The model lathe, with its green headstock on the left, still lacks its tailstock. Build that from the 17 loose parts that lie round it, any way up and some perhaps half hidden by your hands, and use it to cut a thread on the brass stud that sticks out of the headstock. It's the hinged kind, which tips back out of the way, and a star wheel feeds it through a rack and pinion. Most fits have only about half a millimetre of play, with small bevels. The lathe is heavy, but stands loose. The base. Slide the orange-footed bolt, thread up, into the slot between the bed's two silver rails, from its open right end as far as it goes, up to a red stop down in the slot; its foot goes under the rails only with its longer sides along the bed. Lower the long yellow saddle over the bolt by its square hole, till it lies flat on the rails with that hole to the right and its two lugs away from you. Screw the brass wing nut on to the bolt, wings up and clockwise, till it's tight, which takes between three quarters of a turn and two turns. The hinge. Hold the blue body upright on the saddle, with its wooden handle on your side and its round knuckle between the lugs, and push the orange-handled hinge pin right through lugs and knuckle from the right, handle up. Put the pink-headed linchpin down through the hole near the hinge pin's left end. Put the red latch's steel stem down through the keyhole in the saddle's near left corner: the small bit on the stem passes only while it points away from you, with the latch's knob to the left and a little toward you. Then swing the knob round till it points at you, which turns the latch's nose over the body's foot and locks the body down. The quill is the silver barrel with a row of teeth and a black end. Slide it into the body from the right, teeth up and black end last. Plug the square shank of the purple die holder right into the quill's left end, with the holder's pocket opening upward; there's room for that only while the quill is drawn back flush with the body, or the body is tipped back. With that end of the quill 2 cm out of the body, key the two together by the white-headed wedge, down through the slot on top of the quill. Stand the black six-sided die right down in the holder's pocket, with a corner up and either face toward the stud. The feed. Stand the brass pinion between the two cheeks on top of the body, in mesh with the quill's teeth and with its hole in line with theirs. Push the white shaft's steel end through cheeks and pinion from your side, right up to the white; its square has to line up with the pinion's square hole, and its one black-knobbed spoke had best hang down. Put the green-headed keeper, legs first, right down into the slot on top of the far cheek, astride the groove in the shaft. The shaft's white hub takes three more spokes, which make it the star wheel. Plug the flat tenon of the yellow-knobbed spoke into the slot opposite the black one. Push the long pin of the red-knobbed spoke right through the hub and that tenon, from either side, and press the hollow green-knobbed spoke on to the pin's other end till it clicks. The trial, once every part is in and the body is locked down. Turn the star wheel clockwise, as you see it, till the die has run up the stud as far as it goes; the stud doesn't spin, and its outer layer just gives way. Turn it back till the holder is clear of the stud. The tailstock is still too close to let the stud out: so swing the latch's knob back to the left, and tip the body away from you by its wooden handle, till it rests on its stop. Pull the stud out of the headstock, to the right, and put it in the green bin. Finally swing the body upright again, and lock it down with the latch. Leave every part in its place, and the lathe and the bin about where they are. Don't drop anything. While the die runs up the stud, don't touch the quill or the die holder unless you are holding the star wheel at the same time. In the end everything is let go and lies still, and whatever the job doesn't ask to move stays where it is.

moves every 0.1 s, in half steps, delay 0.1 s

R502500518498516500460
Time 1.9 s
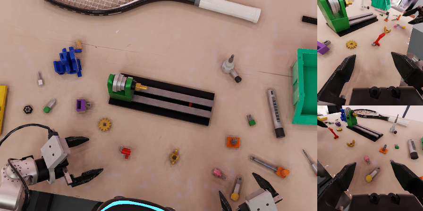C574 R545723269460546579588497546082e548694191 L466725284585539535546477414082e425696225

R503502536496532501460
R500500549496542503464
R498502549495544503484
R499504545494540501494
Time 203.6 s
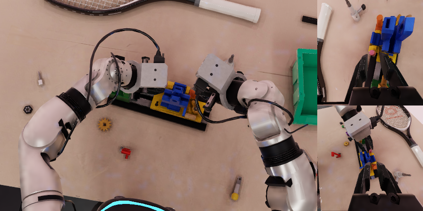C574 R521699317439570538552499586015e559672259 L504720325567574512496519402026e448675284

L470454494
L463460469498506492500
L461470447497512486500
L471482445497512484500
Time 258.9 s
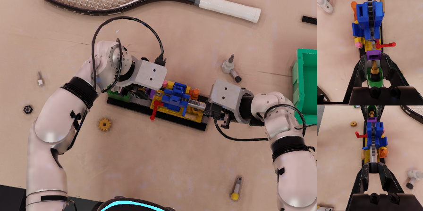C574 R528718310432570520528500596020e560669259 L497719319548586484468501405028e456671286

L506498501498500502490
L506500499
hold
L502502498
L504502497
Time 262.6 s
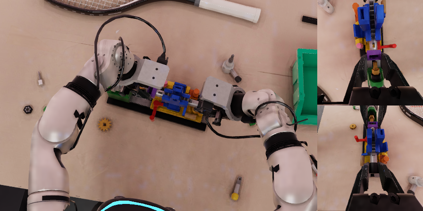C574 R523718312432570520528500596020e558668260 L498719319547587484469500405028e458671286

hold
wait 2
L500498502
L500498502500500500514
L500500500500500500514
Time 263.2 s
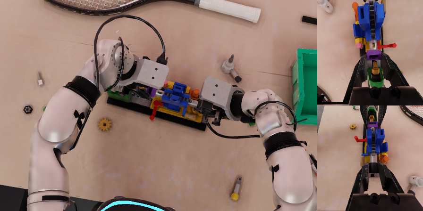C574 R523718312432570520528500596020e558668260 L498719319547587484468500405028e458671286

L500500500500500500512
R506500499
R506500499 L494500501
R504500499
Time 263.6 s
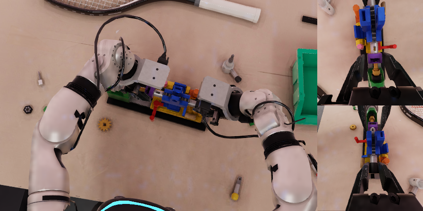C574 R522718312431570520528500596020e558669261 L498719319548586484468500405040e458671286

R504500499
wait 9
R498500500
R496500503
R496500503
R496500503
R496500503
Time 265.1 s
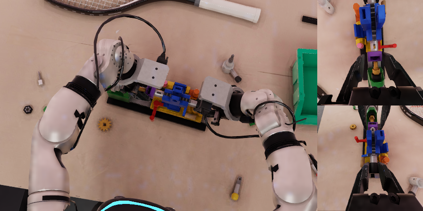C574 R523718312432570520528500596020e558668261 L498719319548587484468500405040e458671286

R496500503
hold
hold
hold
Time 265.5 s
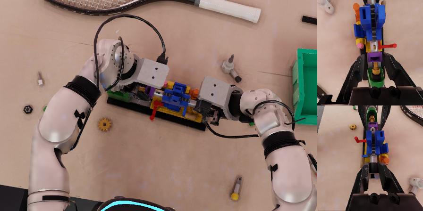C574 R522718312431570520528500596020e557669261 L498719319548587484468500405040e458671286

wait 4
L496490501
L491480504
R500500502500500500514 L483462506
R500500502500500500514 L478450504
R506492499500500500512 L462450504507510507491
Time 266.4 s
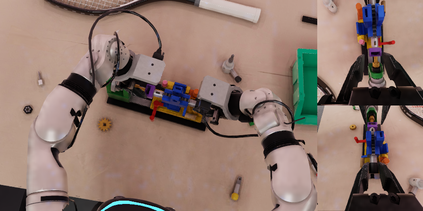C574 R522718312432570520528500596026e557668261 L495715321547587485469500405040e456669286

R510486490 L451458500515520511491
R522474487 L438474496520528520494
R531466483 L432488495523532524500
R518464486495506495500 L430496498526534525500
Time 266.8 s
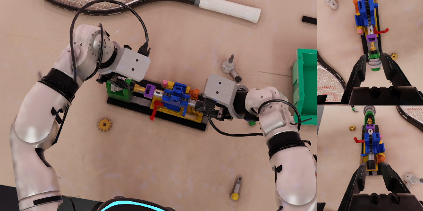C574 R525714312432570522529499596032e559666260 L485707322539591489460506408032e449663285

R502466489492514489500 L431498500526534525500
R482472491488522482500 L431502500526536525500
R478480490485528476500 L431504502526536525500
R477484488483530475500 L431510502525536524500e465480480
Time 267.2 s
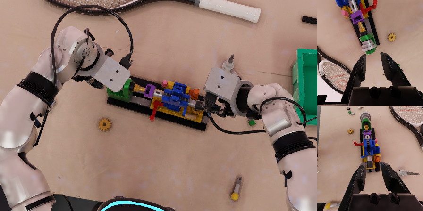C574 R525706313439575527538497593032e560659258 L471707322523597497443511419032e441660282

R477484488482532473500 L431514502523536524500e467482478
R487496488486520482500 L428520498522534526500
R494504489490510492500 L426524498522534526500
R503508493 L427526500524534526500
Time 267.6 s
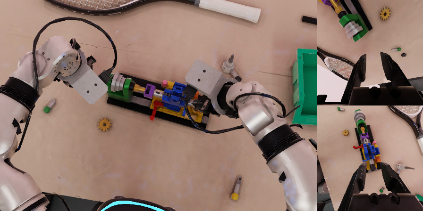C574 R522702312454583530551497586032e558652259 L458708323509599509426513434032e435657278

R501506496 L427530500524534526500
R499506496 L429534500524534526500
R499506496 L429536500522536526500
R499506496 L433536501521534524500
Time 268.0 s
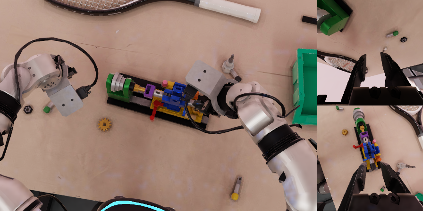C574 R522702312455584530552498585032e558652259 L445712324498597524414510451032e429657273

R500504498 L441534502519528523500
L451530502514522520500
L472522502509514513500
L476520501506510509500
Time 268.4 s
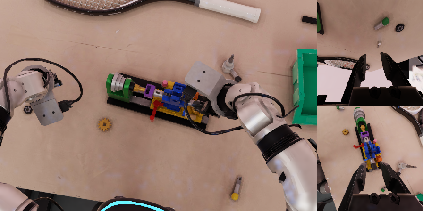C574 R522703312455584529552498586032e558652259 L436717324491593535406504466032e426658270

L478520500505510507500
L475522499505508507500
L479520498505508507500
L482518500505506505500
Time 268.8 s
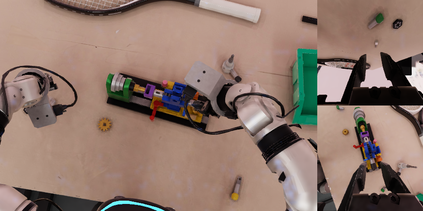C574 R522703312455584529552498585032e558652259 L432719325490592539404502471032e425658269

L484516499505506505500
L484516499503504505500
L483516497503504505500
L487514498501504504500
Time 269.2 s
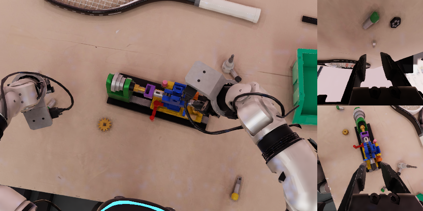C574 R522703312455584529552498585032e558652259 L430721325489590542403500475032e424659268

L491510498
L493506497
L495506495
L495506495
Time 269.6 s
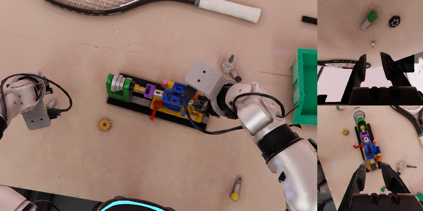C574 R522703312455584529552498585032e558652259 L429722325489590543403500476032e424659268

L495506497
L497504496
L498502498
hold
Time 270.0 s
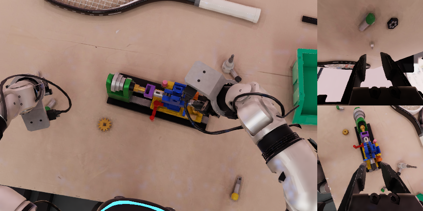C574 R522703312455584529552498585032e558652259 L429723324488590542403499476032e424659268

hold
hold
L497516507
L496532513502500498500
L495526513
